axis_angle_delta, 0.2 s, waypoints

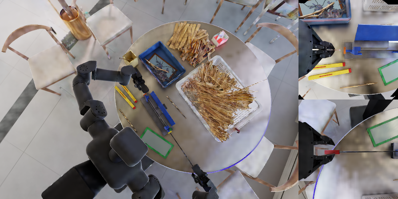R 286 -462 86, 1 12 -99, 100 -9 0, 37. L 361 312 94, -2 -17 -99, -100 10 0, 4. Camera 182 -24 1450, 13 16 -98, 78 -62 0

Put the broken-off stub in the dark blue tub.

right position: 0.1 -0.1 1.3; rotation: 0.03 -0.43 -0.90 0.7; gripper: 3.8
left position: 0.0 0.0 0.0; rotation: 0.30 -0.95 -0.07 0.9; gripper: 0.0
